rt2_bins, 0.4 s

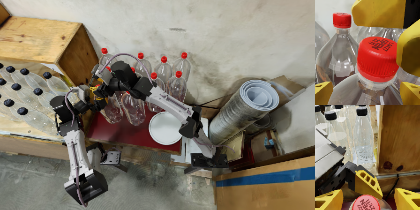R 259 274 362, 19 93 -31, 98 -20 1, 53. L 257 281 295, 79 -61 -9, -59 -79 13, 72. Camera -145 -4 913, 49 0 -87, 2 -100 1

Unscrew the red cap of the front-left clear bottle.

0 127 128 126 127 128 95 125 128 127 128 128 128 128 67
